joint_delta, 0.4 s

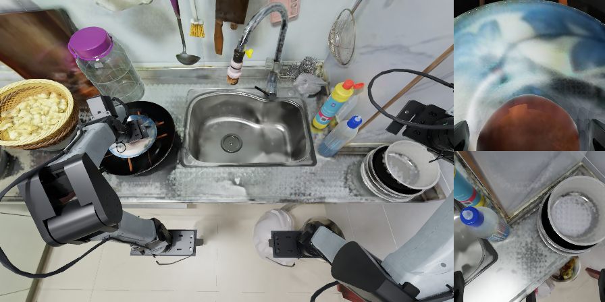R joints -37 73 100 -83 0 0, 216 -394 334, 45 -33 -83, -60 -80 0, 98. L joints 22 95 60 -26 0 0, 364 382 76, 44 18 -88, 38 -92 0, 86. Camera 4 8 709, 42 2 -91, 1 -100 -2

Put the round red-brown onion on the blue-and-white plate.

R500500500500500500501 L497461565400491486501
